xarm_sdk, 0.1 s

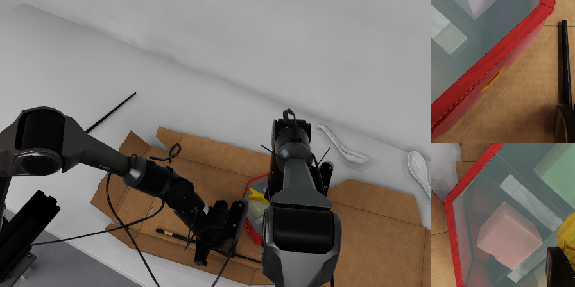R 338 -167 82, 0 0 -100, -99 -15 0, 24. L 217 -110 16, 8 -51 -86, -99 -16 0, 4. Camera -201 -297 984, 54 28 -79, 46 -89 0
right.set_servo_cartesian([337.9, -167.2, 81.8, 179.9, -0.1, -81.2])
right.set_gripper_position(204)
left.set_servo_cartesian([216.7, -110.2, 15.7, 179.8, -31.0, -80.9])
left.set_gripper_position(37)

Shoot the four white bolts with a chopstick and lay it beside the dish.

right.set_servo_cartesian([337.9, -167.2, 81.7, 179.8, -0.1, -81.2])
right.set_gripper_position(85)
left.set_servo_cartesian([217.0, -110.0, 16.6, 180.0, -31.3, -81.1])
left.set_gripper_position(156)
